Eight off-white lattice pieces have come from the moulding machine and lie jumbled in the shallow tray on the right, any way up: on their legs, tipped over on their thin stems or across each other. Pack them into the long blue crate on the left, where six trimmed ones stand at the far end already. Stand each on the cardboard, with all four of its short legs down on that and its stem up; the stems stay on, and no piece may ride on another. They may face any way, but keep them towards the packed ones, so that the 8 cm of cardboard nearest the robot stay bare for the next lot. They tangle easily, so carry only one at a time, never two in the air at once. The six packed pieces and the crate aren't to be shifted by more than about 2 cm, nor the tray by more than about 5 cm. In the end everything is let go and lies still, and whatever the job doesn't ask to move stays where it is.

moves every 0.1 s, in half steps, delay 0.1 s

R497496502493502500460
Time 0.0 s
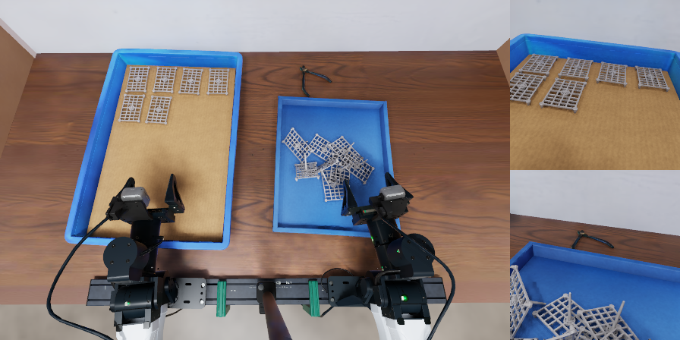C571 R562653301487509599599496514093 L438648299497507600600492504092

R493492504486502500460
R488476510471506499468
R487442513465512501486
R487422520458518501493
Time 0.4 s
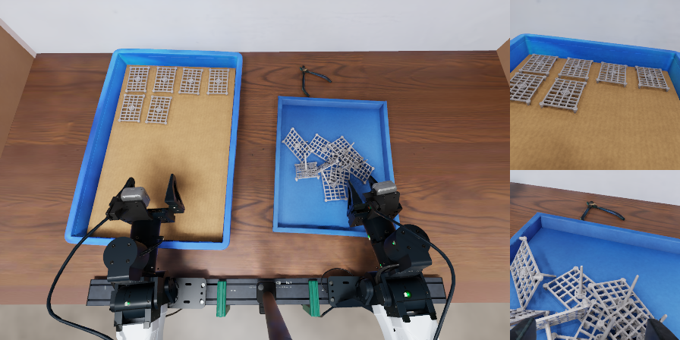C571 R559656301485526595599496517044 L438648299497507600600492504092

R490418525453524501500
R489418528452526502500
R487416532450526503500
R481414533451526505500
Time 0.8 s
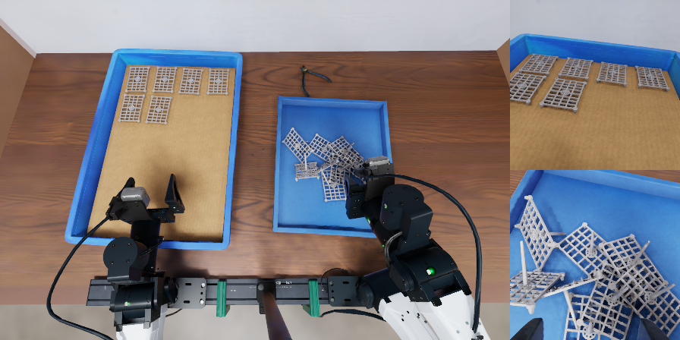C571 R555649302493564576599497511040 L438648299497507600600492504092

R476414537454526506500
R471422537459524507500
R470428535462522507500
R476440529474516507500
